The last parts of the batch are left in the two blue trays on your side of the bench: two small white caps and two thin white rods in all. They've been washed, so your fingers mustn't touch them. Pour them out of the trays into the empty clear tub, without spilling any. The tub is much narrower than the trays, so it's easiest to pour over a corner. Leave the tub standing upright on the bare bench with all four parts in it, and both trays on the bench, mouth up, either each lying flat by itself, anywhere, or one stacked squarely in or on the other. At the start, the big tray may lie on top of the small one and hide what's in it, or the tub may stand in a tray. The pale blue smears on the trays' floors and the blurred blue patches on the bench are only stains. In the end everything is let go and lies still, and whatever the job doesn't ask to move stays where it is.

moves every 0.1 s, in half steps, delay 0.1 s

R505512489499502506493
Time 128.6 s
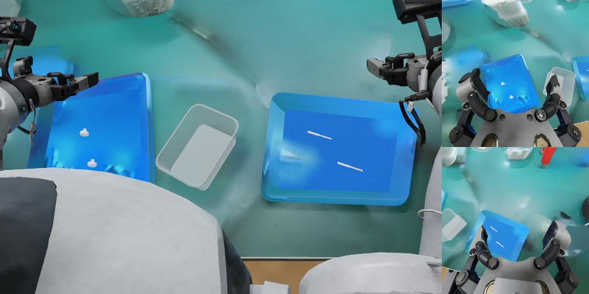C562 R542656363481559579598505520121e528649244 L398654370519561577598496478120e378647249

R512524479497506512493
R525556451491514527477
R533578432488518540481
R545600413483524548465
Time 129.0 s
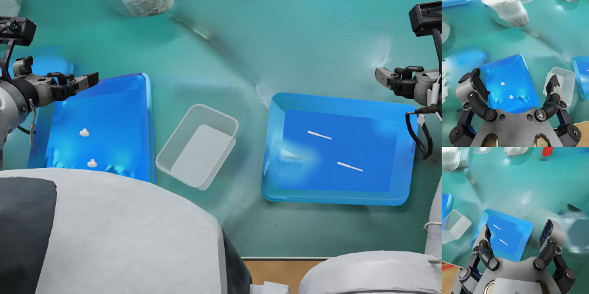C562 R546664356476558578596523512099e525649238 L398654370519561577598496478120e378647249

R548608404482526554474
R547612402482526554463
R546610406482526552476e500490460
R526602429485520544476e503492472
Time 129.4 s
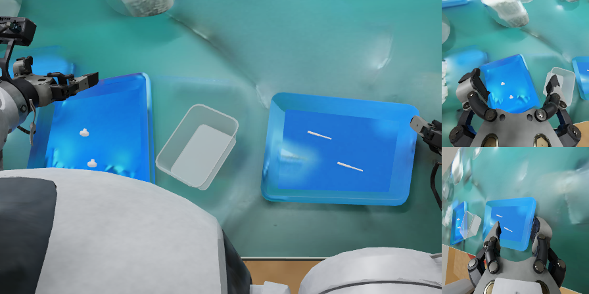C562 R554683338467555577580559493055e521649231 L398654370519561577598496478120e378647249

R512596446486516534487
R497564474492510521492
R489542491497506512500
R492518501501504506500
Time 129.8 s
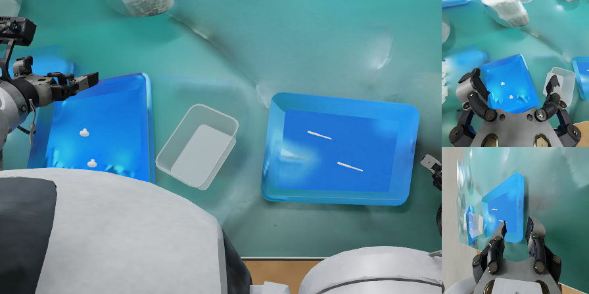C562 R555697331464554576569571482042e521648229 L398654370519561577598496478120e378647249

R494506503
hold
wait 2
R492512503
R482524504
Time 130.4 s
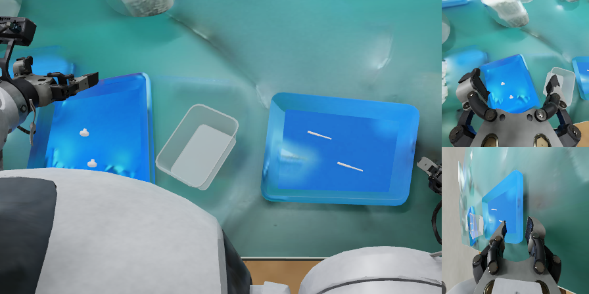C562 R555698332464553577568571482042e520649229 L398654370519561577598496478120e378647249

R468536506
R463540508
R465536508500500502482
R471528507500500502482
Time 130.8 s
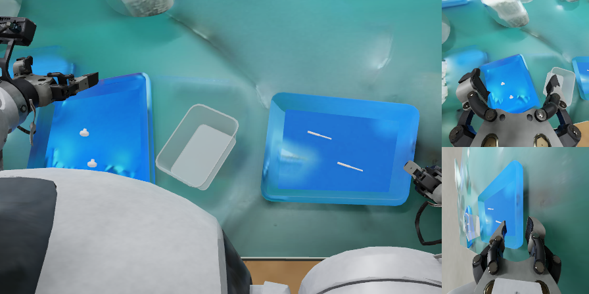C562 R549706333465553577568571482035e517649230 L398654370519561577598496478120e378647249

R481518506500498500478
R484514504500498500487
R492508503500500500480
R496504500500500500486
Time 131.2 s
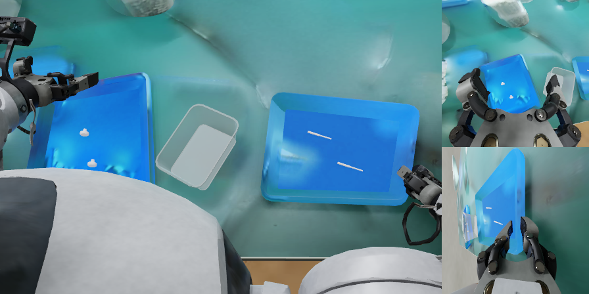C562 R546709334464553577568571482006e515650231 L398654370519561577598496478120e378647249

R498500500500500500495
hold
R500494500
R500486500
R500456500
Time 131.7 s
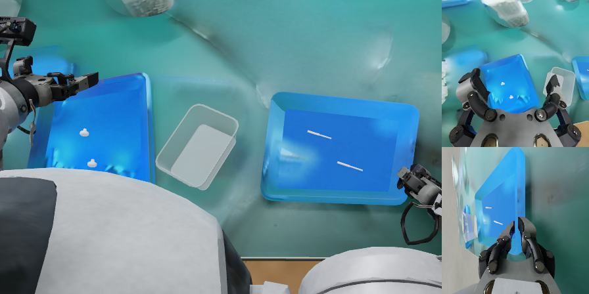C562 R545708334464554576568571482006e515650230 L398654370519561577598496478120e378647249

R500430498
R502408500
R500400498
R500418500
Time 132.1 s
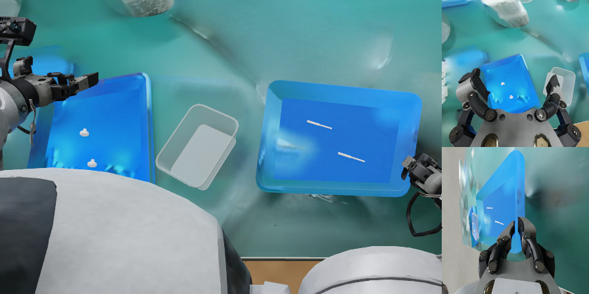C562 R545691334464553577567572481000e514649227 L398654370519561577598496478120e378647249

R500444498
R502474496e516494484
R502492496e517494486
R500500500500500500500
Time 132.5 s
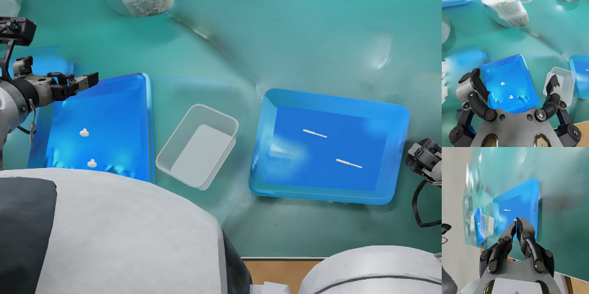C562 R545684334464553577567572482000e515648226 L398654370519561577598496478120e378647249

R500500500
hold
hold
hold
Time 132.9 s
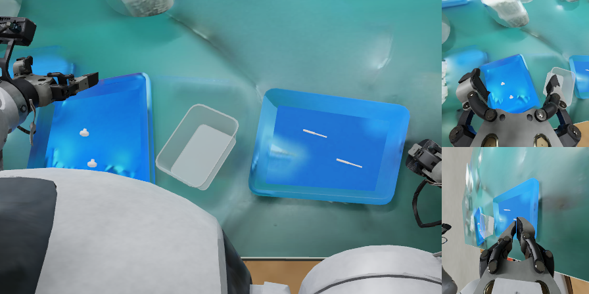C562 R545684334464553577567572482000e516648225 L398654370519561577598496478120e378647249

R504510504496498500514
R507518509494496501508
R515534525490492501518
R522548534486490504512e569500541
R527554539484488504523e578494550
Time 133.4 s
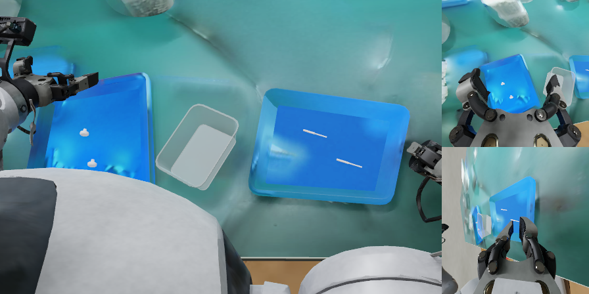C562 R547689337461556573567572481015e521648229 L398654370519561577598496478120e378647249

R530554539484488502517
R522538532488492501515
R515522523492494501507
R505510509e525492511
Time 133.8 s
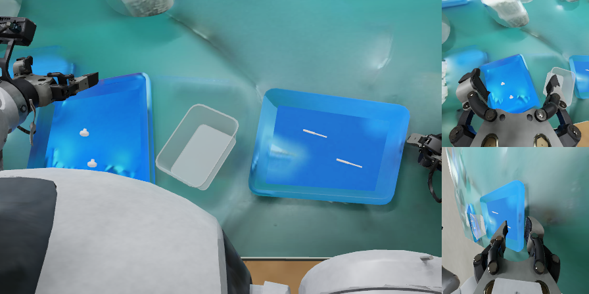C562 R552699343455562565567571478038e532648239 L398654370519561577598496478120e378647249

R502502504e516494498
hold
R502504498
R502504498
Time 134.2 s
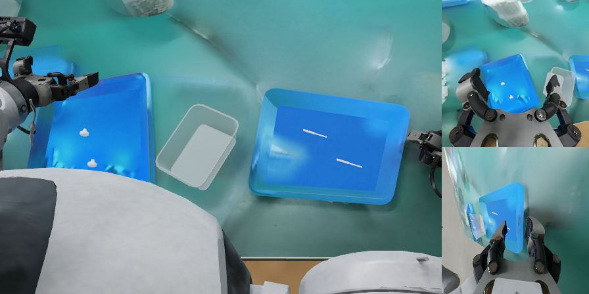C562 R552699345454562564567571478039e535647240 L398654370519561577598496478120e378647249

hold
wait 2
R490510501
R482522504
R469534508
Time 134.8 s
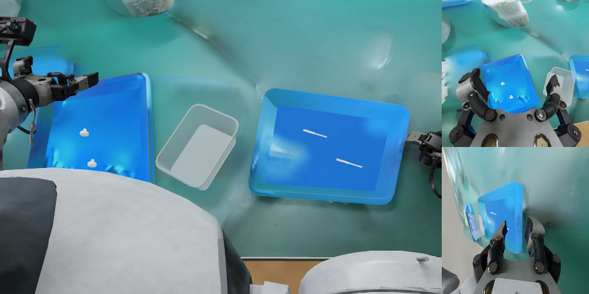C562 R551701345455563563567571478039e534647240 L398654370519561577598496478120e378647249

R463538510
R465532512500500502484
R471526509500500502484
R481518508502500502479
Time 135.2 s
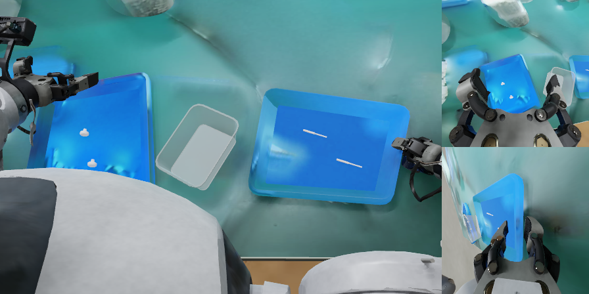C562 R545708346455563563567571478026e531648241 L398654370519561577598496478120e378647249

R485512506502500502488
R492506505500500500480
R494502503500500500485
R498500502500500500494
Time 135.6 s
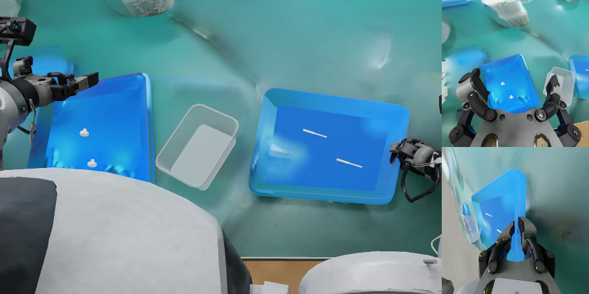C562 R543710347454562564567571478006e530649242 L398654370519561577598496478120e378647249

R500500500500500500495
R500494500500500500495
R500486500
R500456502
R500428502
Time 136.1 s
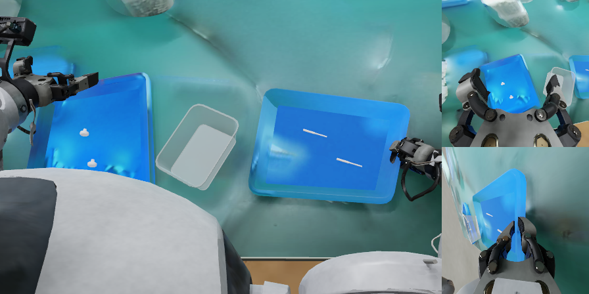C562 R543708347454562563566571478006e530648241 L398654370519561577598496478120e378647249

R500406504
R502396502
R502416502e526488477
R502438502e530486479
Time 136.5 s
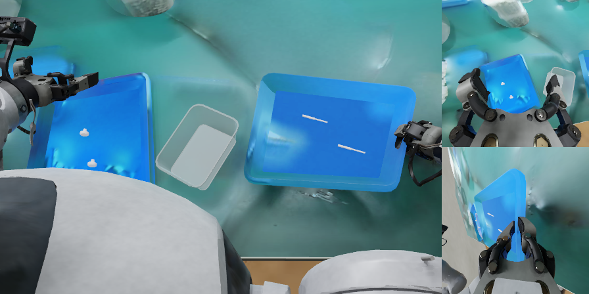C562 R543690347454562564566572478006e531648239 L398654370519561577598496478120e378647249

R500472496
R498488498
hold
hold
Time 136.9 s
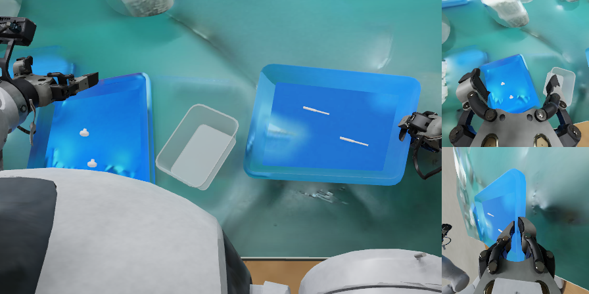C562 R543685347454562564567571478006e535646237 L398654370519561577598496478120e378646249

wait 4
R495498511502498498496 L486500502
R490494519502496498496 L474500501
R479484545505488493496 L454502503
R471480564507482491496e535490546 L444502504
R453468588511476489496e540486570 L446502504
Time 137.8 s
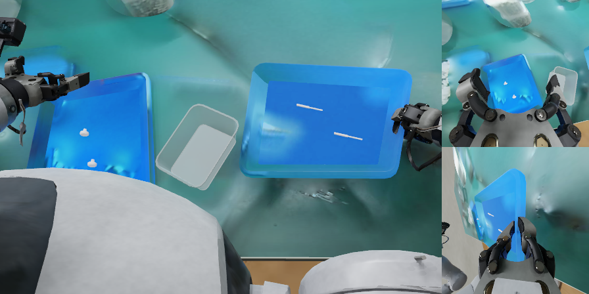C562 R538683354451562562570570485006e537646243 L391654370520561577597496478120e375646249

R447466601512472485496 L456502503
R436458610514470484496 L476502501
R432456610514470484496 L490502499
R423454605514468484496
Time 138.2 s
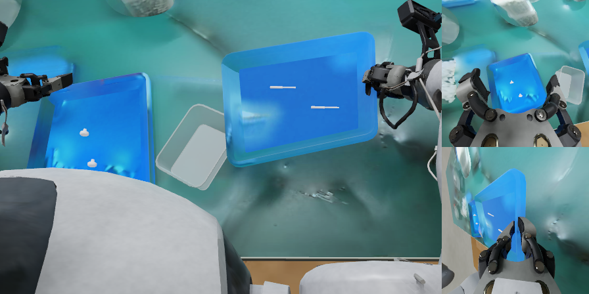C562 R526677374446563556579562506006e541643260 L386654371519561577598496478120e373646249

R417454602514468484496
R412456596513468487496e488462606
R410456593513470487496e481456605
R424460577513476487496
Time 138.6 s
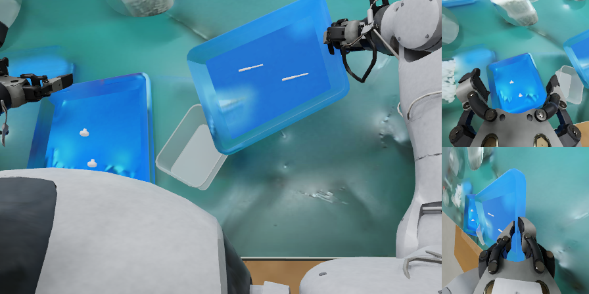C562 R509670391442565548581551529006e539637280 L386654371519561577598496478120e373646249

R431464564511478491496
R453476544508486495496
R467482530504492498496
R486492516
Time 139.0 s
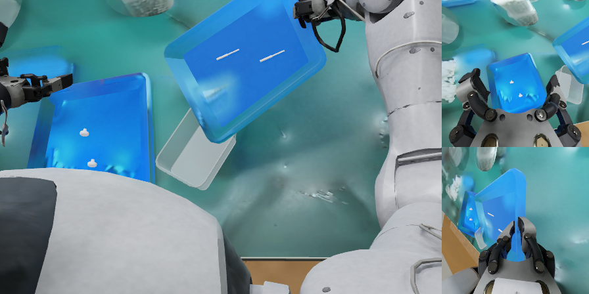C562 R500666399440566545580546539006e535632291 L386654371519561577598496478120e373646249

R493494507
R498498504
hold
hold
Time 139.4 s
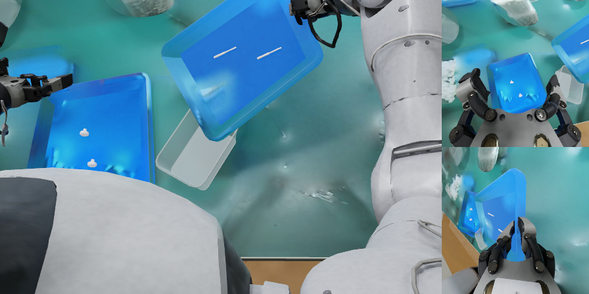C562 R498665401439566545579546540006e534631292 L386654371519561577598496478120e373646249

R498496502
R498496502
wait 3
R496494496506500495496
R491490491511498491496
R486488485511498491496
R488488483511500491496
